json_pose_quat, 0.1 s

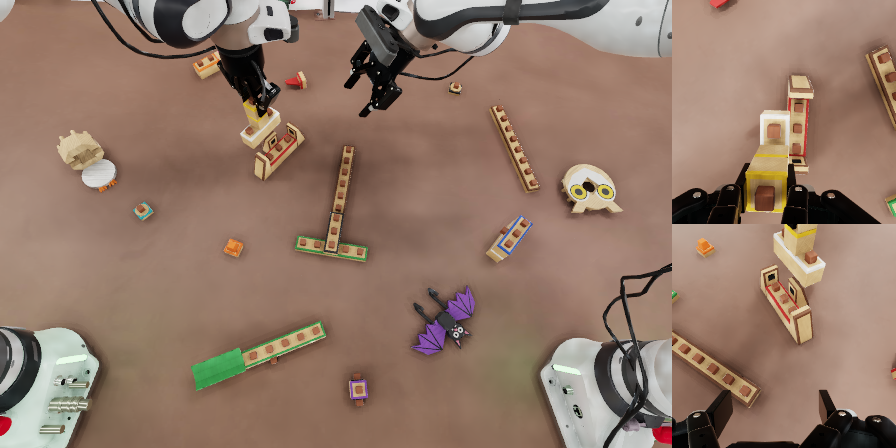R 568 -55 128, -22 52 -83, 91 41 2, 78. L 509 156 168, -2 -1 -100, -58 -82 2, 32. Camera 5 1 790, 37 -2 -93, 2 -100 3
{"right": {"position": [0.568, -0.055, 0.128], "rotation": [0.243, -0.516, -0.804, -0.169], "gripper": 0.078}, "left": {"position": [0.509, 0.156, 0.168], "rotation": [0.009, 0.953, -0.304, -0.006], "gripper": 0.032}}

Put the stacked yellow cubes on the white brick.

{"right": {"position": [0.567, -0.056, 0.129], "rotation": [0.240, -0.511, -0.808, -0.169], "gripper": 0.079}, "left": {"position": [0.499, 0.120, 0.169], "rotation": [0.001, 0.950, -0.313, 0.003], "gripper": 0.000}}
